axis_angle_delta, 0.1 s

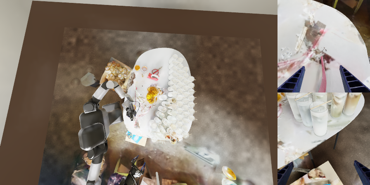R 348 -505 226, 71 42 -56, 52 -86 2, 103. L 338 -47 111, -4 -74 -67, -100 3 3, 61. Camera 469 153 1167, 2 9 -100, 97 -23 0

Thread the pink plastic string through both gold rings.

left position: 0.8 5.7 1.1; rotation: 0.33 0.02 0.94 4.7; gripper: 6.2
